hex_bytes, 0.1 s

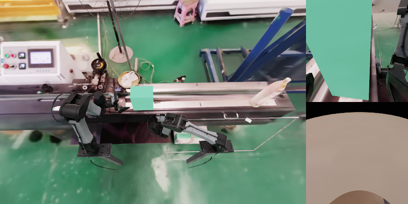R 69 1126 501, 14 22 96, 99 -1 -14, 81. L -186 844 481, 97 9 21, 20 11 -97, 97. Camera 957, 0 87 49, 100 0 0

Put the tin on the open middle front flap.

80080080080080080097B8047F1831800800800000
